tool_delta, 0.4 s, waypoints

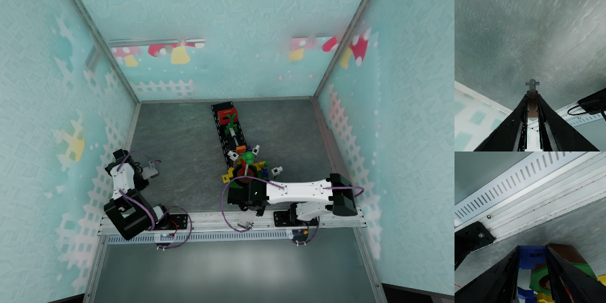R 92 861 185, 0 100 2, -92 -1 38, 38. L -425 891 300, -11 99 0, 68 8 -72, 14. Camera 953, -1 88 48, 100 1 0

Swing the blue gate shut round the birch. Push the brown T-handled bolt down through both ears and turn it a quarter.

R491567493496502537462 L563477471496528460486
